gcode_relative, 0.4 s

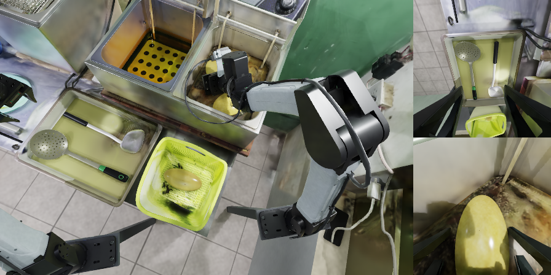R 503 -148 202, 75 18 -64, 23 -97 1, 86. L 413 441 245, 0 3 -100, 84 -55 -1, 68. Camera 88 -12 801, 30 -11 -95, -14 -99 7

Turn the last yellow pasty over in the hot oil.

T1 G91 G1 X0.0 Y0.0 Z0.0 A0.0 B0.0 C0.0 S73.0
T2 G91 G1 X0.0 Y0.0 Z0.0 A0.0 B0.0 C0.0 S68.7
